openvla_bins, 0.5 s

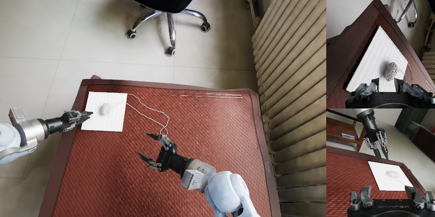R -66 115 692, -76 -32 57, 37 -93 -2, 65. L -284 27 807, 55 -21 81, 58 -60 -55, 30. Camera 801, 0 -41 -91

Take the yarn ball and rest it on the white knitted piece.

128 128 128 128 128 128 163 122 130 120 128 128 128 76
